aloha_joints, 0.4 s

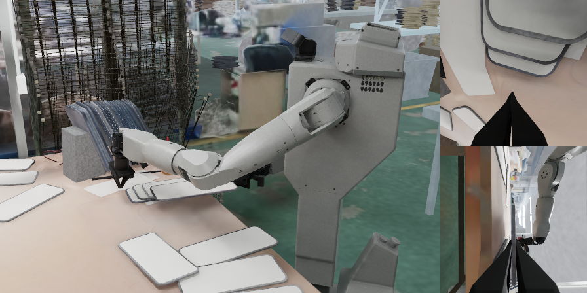R joints -3 -48 51 117 62 14 -11, 361 36 59, 35 94 1, 0 -1 100, 6. L joints 59 33 -58 -65 -30 -13 77, 763 210 62, 18 -12 -98, -78 59 -21, 0. Torso joints -379. Base. Head 25 57. Camera -169 1828 895, 29 -89 -34, -95 -31 0
[1.023, 0.577, -1.012, -1.136, -0.528, -0.221, 1.353, 0.00, -0.049, -0.839, 0.888, 2.049, 1.077, 0.250, -0.199, 0.07, -0.379, 0.000, 0.000, 0.000, 0.438, 0.999]

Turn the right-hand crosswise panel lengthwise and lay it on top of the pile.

[1.025, 0.560, -1.021, -1.096, -0.539, -0.243, 1.322, 0.00, -0.070, -0.927, 0.836, 2.004, 1.011, 0.345, -0.270, 0.00, -0.379, 0.000, 0.000, 0.000, 0.437, 0.999]
